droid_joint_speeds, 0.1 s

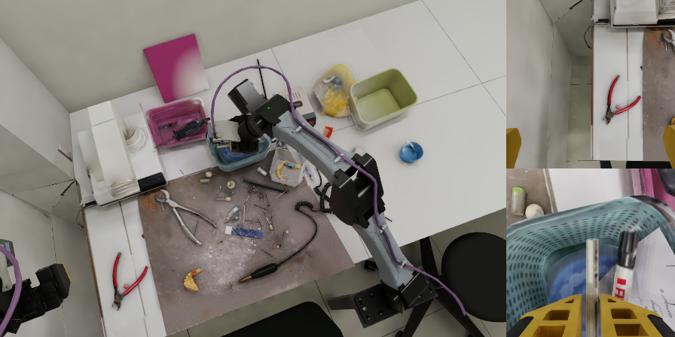R joints 21 143 133 -58 -18 -54, 516 -82 83, 23 42 -88, 96 -23 14, 7. L joints 13 76 98 -82 6 12, 276 372 317, 50 1 -86, 0 -100 -2, 93. Camera 90 23 959, 36 -14 -92, -36 -93 0

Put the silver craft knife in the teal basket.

[0.01, -0.02, -0.08, 0.05, 0.00, 0.01, 1.00, 0.00, 0.00, 0.00, 0.00, 0.00, 0.00, 0.00]
